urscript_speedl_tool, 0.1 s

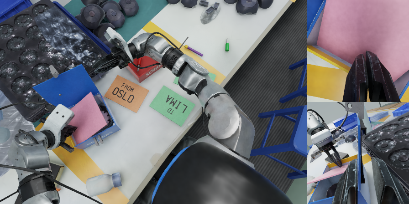R -171 524 275, -88 1 -48, -44 38 81, 15. L -251 606 107, 24 88 40, 86 0 -52, 0. Camera 690, 0 95 31, 100 0 0

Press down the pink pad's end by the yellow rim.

speedl(in_tool([-0.038, -0.005, 0.003, -0.11, -0.44, -0.65]), a=5) # right
rq_move(204) # right
speedl(in_tool([0.000, 0.000, 0.000, 0.00, 0.00, 0.00]), a=5) # left
rq_move(255) # left
